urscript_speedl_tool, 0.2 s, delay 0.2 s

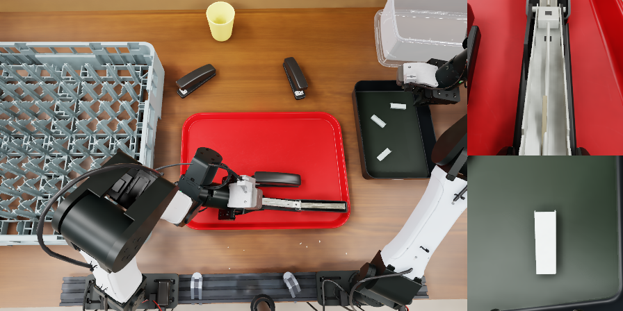R 462 718 383, -13 99 2, 13 0 99, 33. L 59 769 128, 88 47 -7, -8 0 -100, 29. Camera 785, 0 95 31, 100 0 0

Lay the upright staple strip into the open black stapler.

speedl(in_tool([-0.007, 0.018, 0.022, -0.08, -0.01, 0.02]), a=5) # right
rq_move(169) # right
speedl(in_tool([-0.001, -0.002, -0.001, 0.00, 0.00, 0.00]), a=5) # left
rq_move(255) # left
